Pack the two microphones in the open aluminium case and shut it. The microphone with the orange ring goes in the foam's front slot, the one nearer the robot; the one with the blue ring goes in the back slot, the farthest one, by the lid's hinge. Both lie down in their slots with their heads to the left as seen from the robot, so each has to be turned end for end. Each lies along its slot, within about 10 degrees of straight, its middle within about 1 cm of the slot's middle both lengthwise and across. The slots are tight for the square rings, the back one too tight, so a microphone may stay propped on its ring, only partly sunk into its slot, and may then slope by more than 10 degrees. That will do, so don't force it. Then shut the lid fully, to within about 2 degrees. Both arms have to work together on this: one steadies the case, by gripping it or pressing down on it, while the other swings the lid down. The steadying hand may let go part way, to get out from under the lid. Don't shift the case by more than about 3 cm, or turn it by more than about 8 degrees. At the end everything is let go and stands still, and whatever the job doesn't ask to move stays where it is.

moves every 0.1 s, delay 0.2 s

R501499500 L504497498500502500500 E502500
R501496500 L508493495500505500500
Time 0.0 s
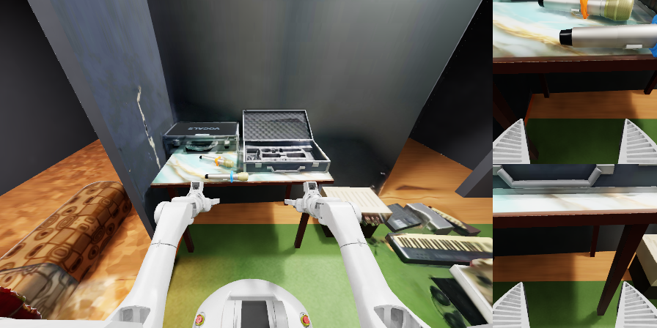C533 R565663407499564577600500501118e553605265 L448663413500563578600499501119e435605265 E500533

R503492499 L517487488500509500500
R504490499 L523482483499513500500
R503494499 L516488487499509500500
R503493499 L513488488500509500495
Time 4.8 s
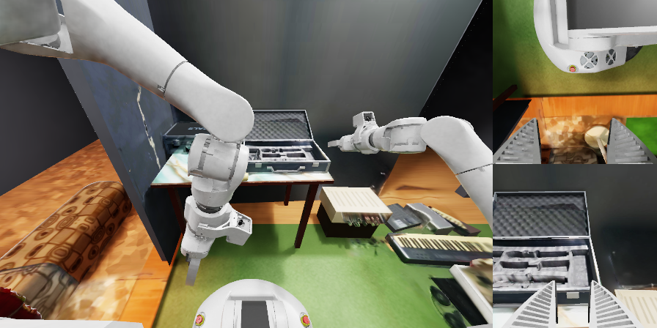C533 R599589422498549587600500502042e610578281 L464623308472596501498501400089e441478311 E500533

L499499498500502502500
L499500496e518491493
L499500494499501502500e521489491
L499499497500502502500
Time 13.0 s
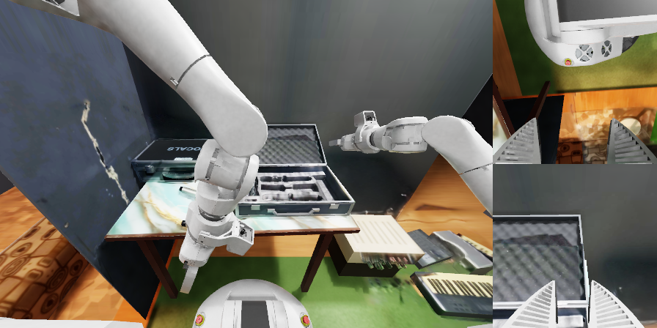C533 R601587422498549587600499503042e613575281 L465621305468595502494500400089e455469304 E500533

B522496500
B522496500
B522496500
B523496500
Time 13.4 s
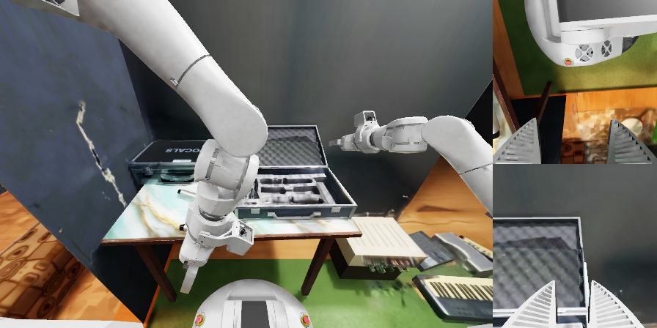C533 R598586419498549587600499502042e610574278 L462620302468595502494500400089e452468302 E500533

B523496500
B523496500
B523496500
B522496500
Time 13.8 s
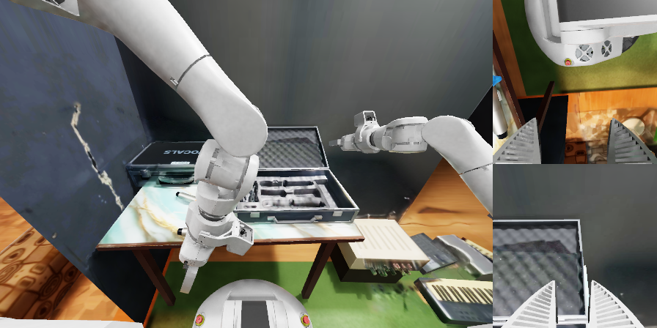C533 R600587424498549587600499503042e614575283 L465621306468595502495500400089e455470305 E500533

B522496500
B522496500
B522496500
B522496500
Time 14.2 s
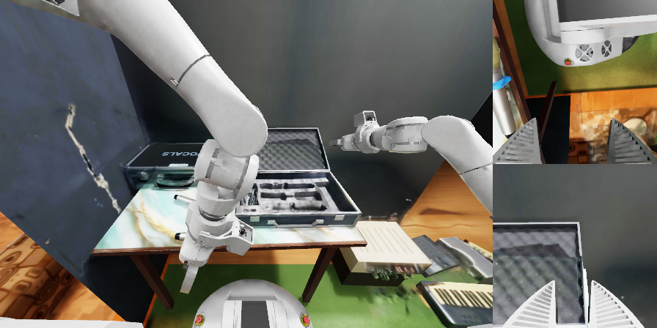C533 R601581423498549587600499503042e613570282 L465615306468595502495500400089e455464305 E500533

B523496500
B523496500
B523496500
B523496500
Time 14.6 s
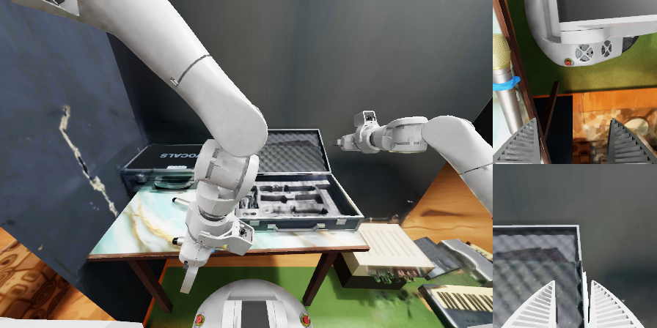C533 R601587421499549587600499502042e613576280 L465621305468595502494500400089e455470304 E500533

B522496500
B522495500
B522495500
B522496500
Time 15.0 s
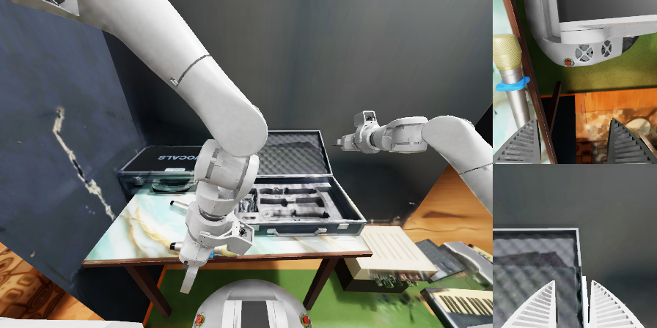C533 R606584420499549587600499502042e617572278 L469618304468595502493500400089e459466303 E500533

B522496500
B523496501
B523496500
B523496500
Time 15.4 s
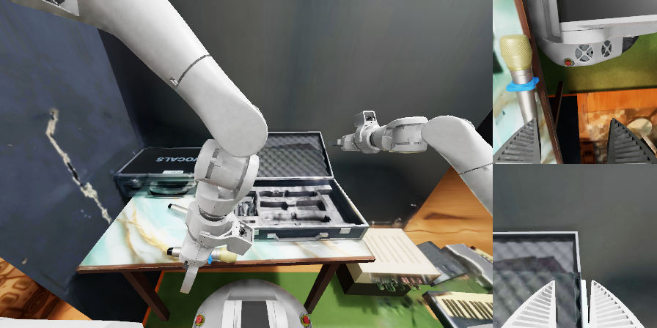C533 R600588423498549587600499502042e612576281 L464622306468595502494500400089e454470305 E500533

B523496500
B522496500
B522496500
B522496500
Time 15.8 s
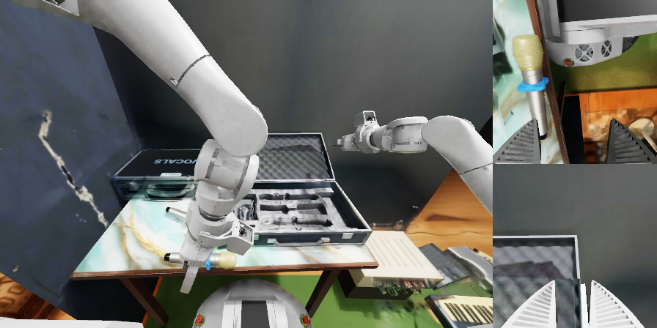C533 R603586420498549587600499502042e616574279 L468620303468595502494500400089e458468302 E500533

B522496500
B522496500
B522496500
B522496500
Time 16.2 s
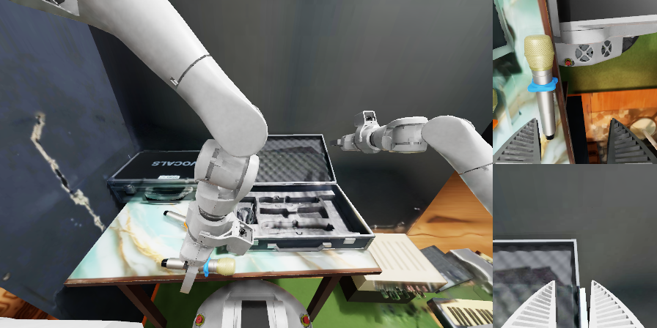C533 R602585424498549587600499503042e615573282 L467619306468595502494500400089e457468306 E500533

B523496500
B523496500
B523496500
B523495500
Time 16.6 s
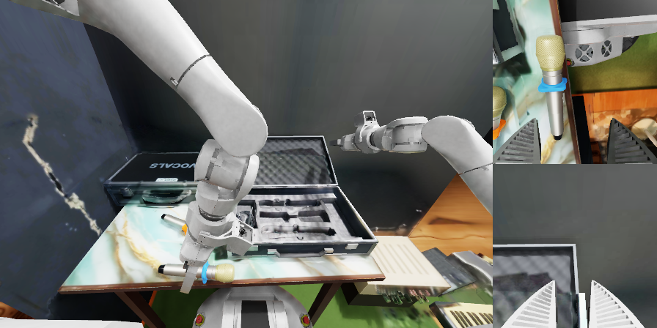C533 R601586419499549587600499502042e612575277 L464620303468595502493500400089e454469302 E500533

B522495500
B517496500
B512497500
B508497500
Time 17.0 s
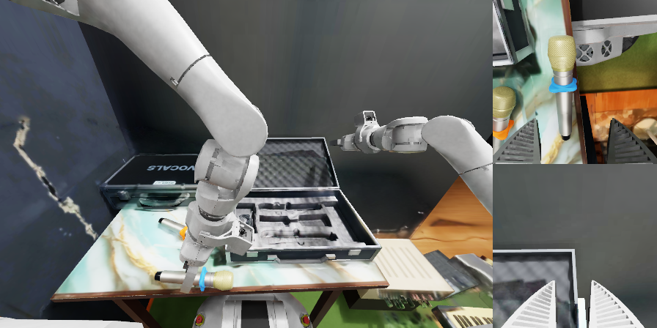C533 R601587425499549587600499502042e612575283 L465621309468595502494500400089e454469307 E500533

B505498500
hold
hold
hold
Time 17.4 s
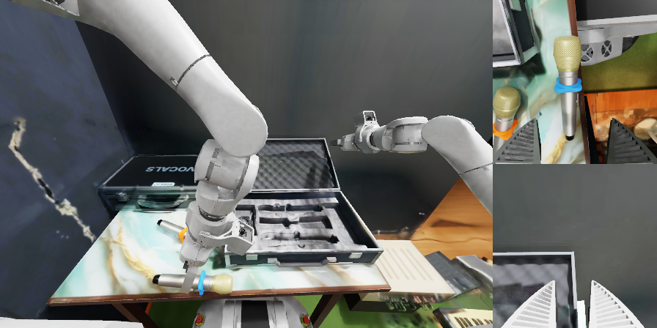C533 R601586423498549587600499503042e614574281 L465620305468595502495500400089e456469304 E500533

hold
L499507502
L498513503
L498519505
L499519506500500500500e513511508
L500517505e513509506
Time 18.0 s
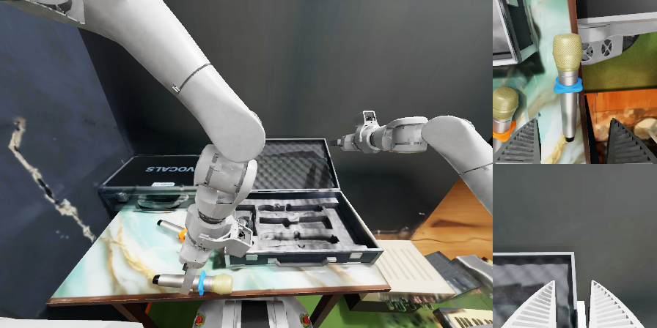C533 R601586423498549587600499503042e614574281 L464624305468595501495500400089e457471306 E500533

L500514504
L500512503
L501508503
L501506503
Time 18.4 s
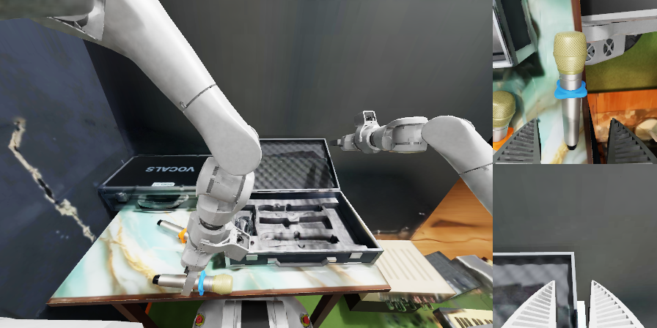C533 R601586423498549587600499503042e614574281 L463629306467594501495499400089e459474308 E500533

L500506504
L500507504
L501507503e506504502
L501506503e506504502
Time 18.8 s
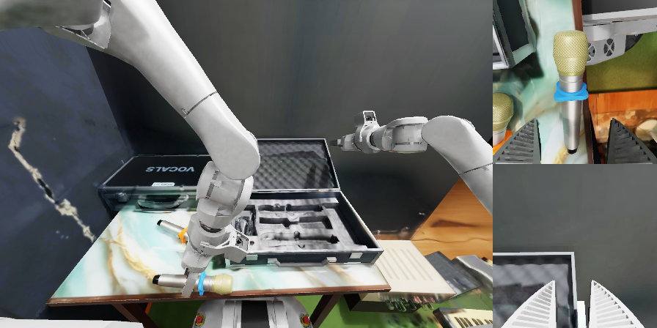C533 R601586423498549587600499503042e614574281 L463631307467594501495499400089e460476309 E500533

L501505504
L501504503
L501502501
L501501502
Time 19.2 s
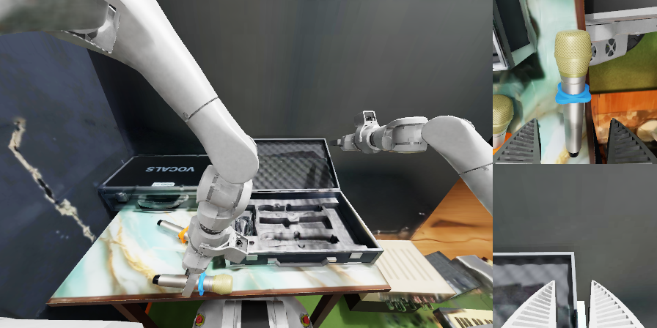C533 R601586423498549587600499503042e614574281 L463633307467595501495500400089e461477310 E500533

L501501502
L501501501
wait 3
L499505501500500501488
L497509502500500501488
L495516501499500500485
L494519501500500500492
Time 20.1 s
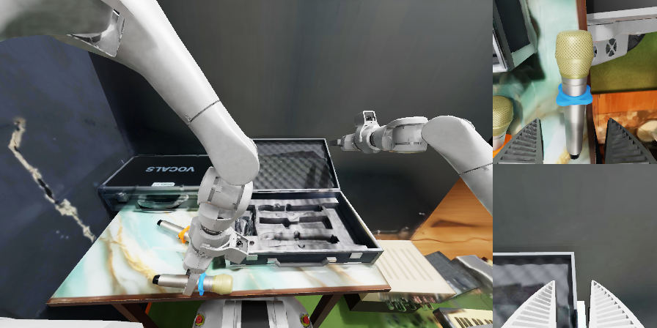C533 R601586423498549587600499503042e614574281 L462635308467594501495499400075e462479311 E500533

L496514499
L497512499
L497512500
L497511500
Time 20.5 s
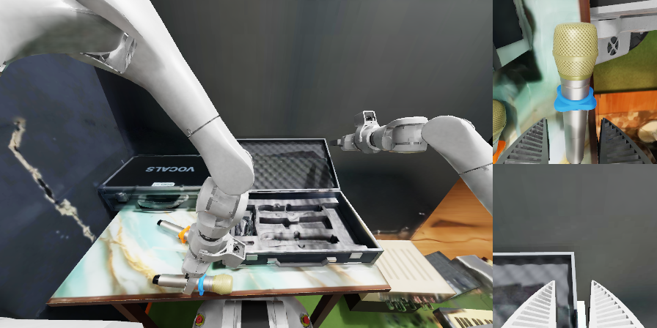C533 R601586423498549587600499503042e614574281 L460641308467594501495499400066e462483314 E500533

L498509500
L498507501
L499505501
L500504501500500499496
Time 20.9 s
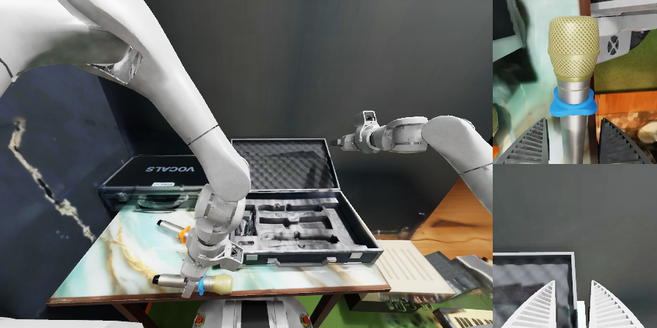C533 R601586423498549587600499503042e614574281 L459644308467594501495499400066e462486315 E500533

L499505501
L498505500
L498505500
L499504501
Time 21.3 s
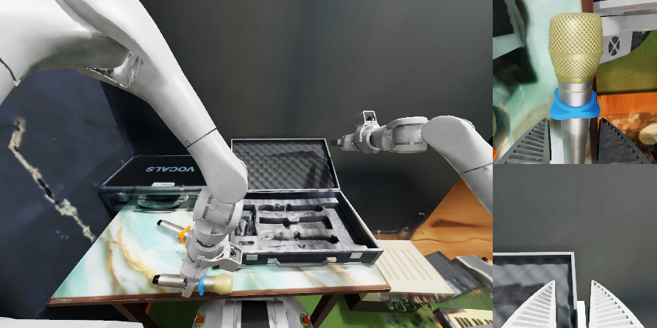C533 R601586423498549587600499503042e614574281 L458646308467594501495499400062e462487316 E500533

L500502501500500500460
L501500501500500500460
L501500501500500500460
L500500501500501500467
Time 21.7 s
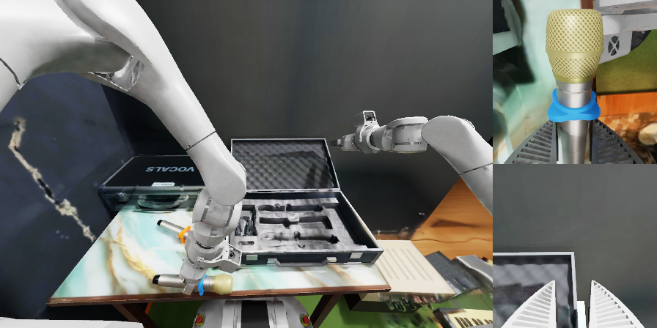C533 R601586423498549587600499503042e614574281 L458647308467594501496499400034e462488317 E500533

L500500500500501500467
L500500500500500500467
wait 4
L500493500500501500490
L500487500
L501474502500504501490
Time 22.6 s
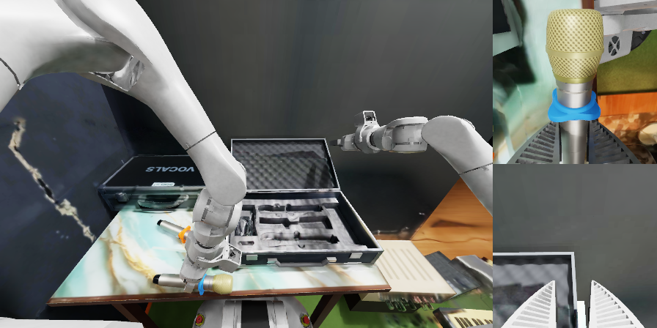C533 R601586423498549587600499503042e614574281 L458647308468595501495499400034e461486316 E500533

L502464503500506501490
L506456508500510501490
L509453512500513501490
L513458516501516501490
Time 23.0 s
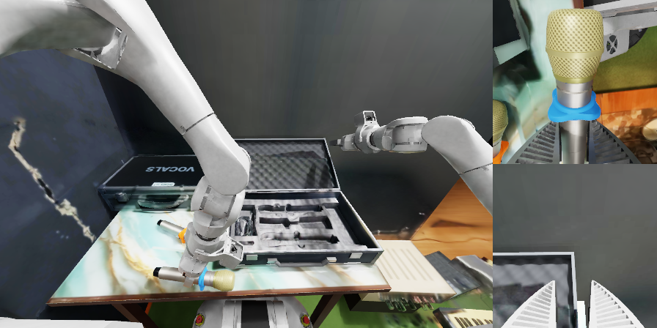C533 R601586423498549587600499503042e614574281 L461634309468595503486499401034e459478311 E500533

L516462518501518501490
L518471518500518501490
L517478517500518501490e503480480
L517486515500519501490e508483482
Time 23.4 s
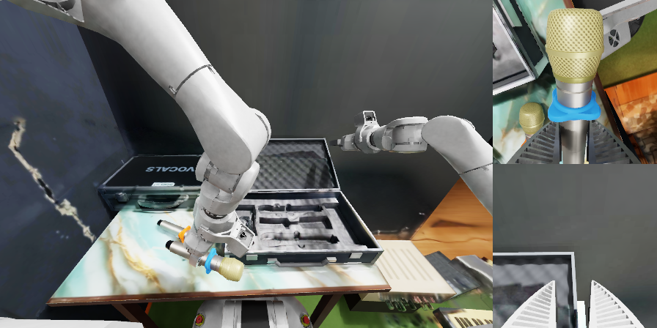C533 R601586423498549587600499503042e614574281 L469620316470595512461500408034e457468303 E500533

L520492515500520500490
L520496513500520500490
L519498512499520501490
L517499513499519501490
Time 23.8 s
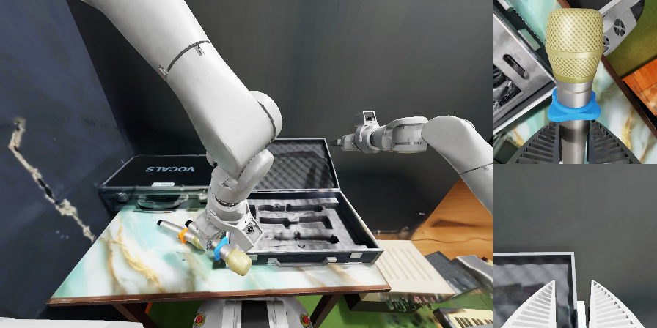C533 R601586423498549587600499503042e614574281 L477616323475595521437501423034e459463298 E500533

L518498513499519501490
L519498513499519501490
L519499514500520501490
L519498515500519500490e499498498
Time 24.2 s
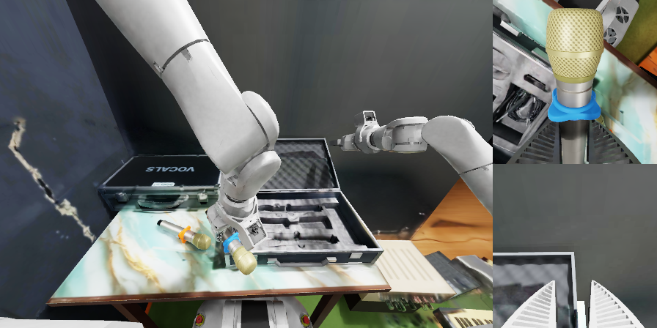C533 R601586423498549587600499503042e614574281 L485616329481595526417499444034e461461296 E500533

L519498515500519500490e497499499
L520499515499519500490
L520499515499519501490
L519498516500519501490
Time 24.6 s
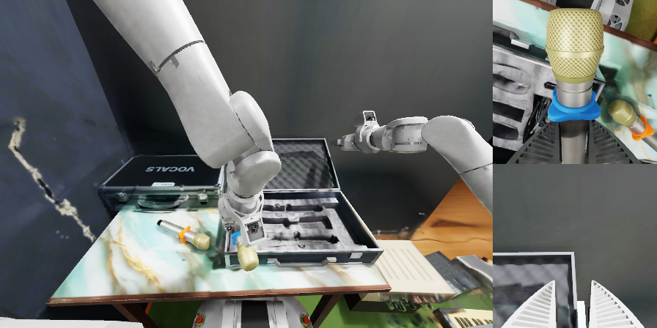C533 R601586423498549587600499503042e614574281 L493616335490595531405500470034e461461295 E500533

L519499517500519500490
L520499517500519500490
L521499516500520500490
L521499516500520500490
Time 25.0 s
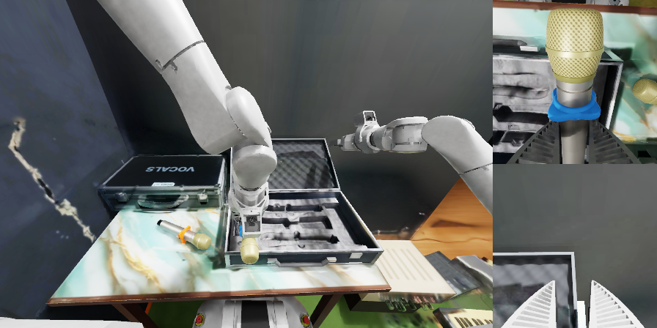C533 R601586423498549587600499503042e614574281 L501616342499595532400499497034e462461295 E500533

L520499517500519500490
L520500517500519500490e498507510
L520501516500519500490e498509511
L520502515499519500490
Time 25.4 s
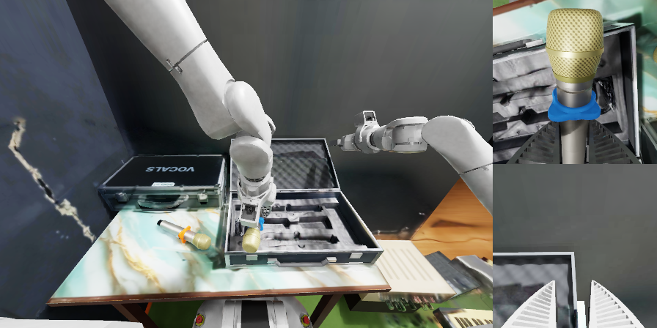C533 R601586423498549587600499503042e614574281 L510615349508594532404499527034e462462297 E500533

L520502516499519500490
L520502516500519501490
L519502516500519501490
L520502516499519500490
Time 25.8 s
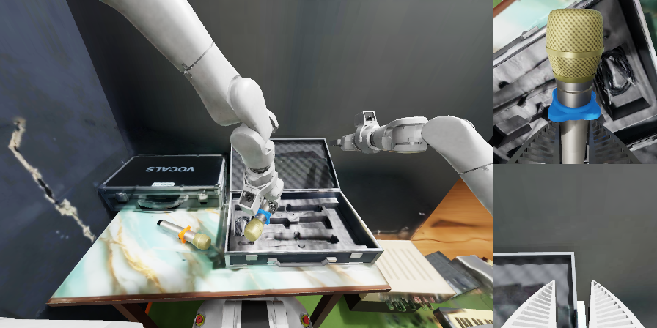C533 R601586423498549587600499503042e614574281 L519616355517595528415500553034e463466300 E500533

L520502517499519500490
L519503517500519500490
L519503516500519500490
L520503516500519500490
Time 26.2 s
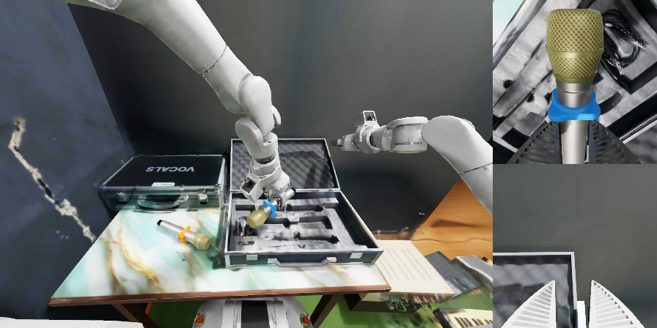C533 R601586423498549587600499503042e614574281 L527616362524595522433500575034e467471304 E500533

L521502516500519501490
L522504516500519500490
L523507516500519500490e512526514
L521515515500518500490e513532516
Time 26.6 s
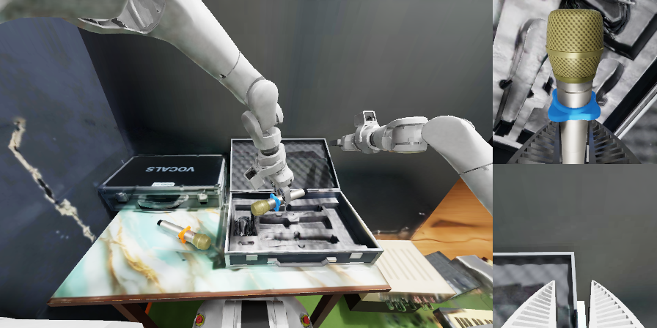C533 R601586423498549587600499503042e614574281 L536617369529595514457500590034e472479308 E500533

L520520512499516500490
L515517509499512499490
L513514508500509499490
L511513507501507499490
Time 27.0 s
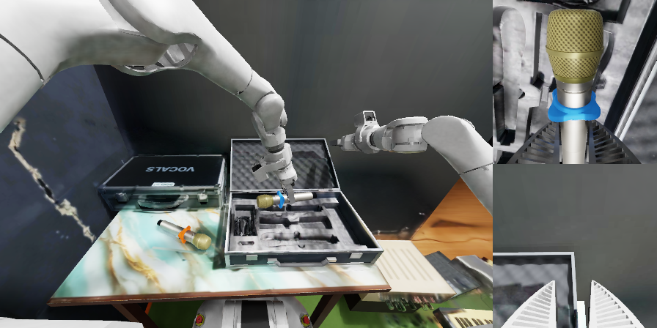C533 R601586423498549587600499503042e614574281 L542623374531595506479500598034e477489312 E500533

L510512506501506499490e502519508
L508509505500505499490e499517508
L505508504499503499490
L503506504
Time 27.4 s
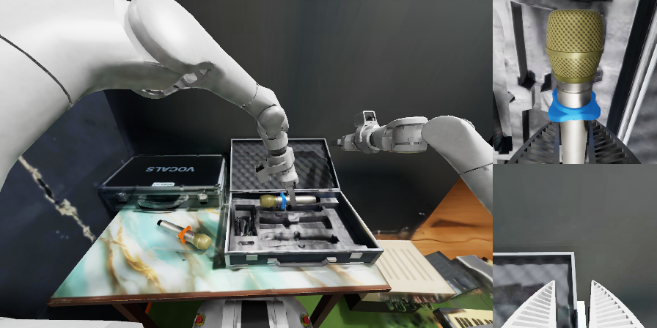C533 R601586423498549587600499503042e614574281 L546627376532595504489500599034e479496314 E500533

L504504503500502500490
L504503504
L505504504501503500490e498508504
L505504504501503499490e496509505
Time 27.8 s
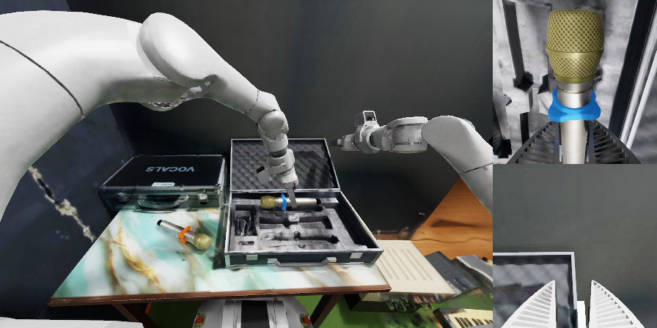C533 R601586423498549587600499503042e614574281 L546630376532595502491501600034e480500315 E500533

L502505503
L501502503
L501500503
L501499503
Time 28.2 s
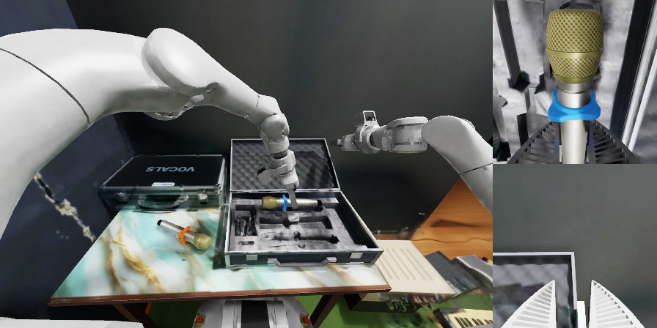C533 R601586423498549587600499503042e614574281 L548631377532595502493500600034e480502316 E500533

L501499503
L501499503
L501499503
L500499502
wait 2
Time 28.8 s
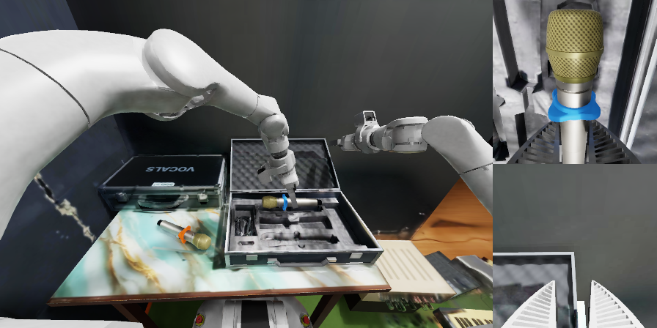C533 R601586423498549587600499503042e614574281 L548631378532595502493500600034e480502316 E500533

hold
L499502500500501500490
L497505500500502500490
L497507499
L498507498
L499507498
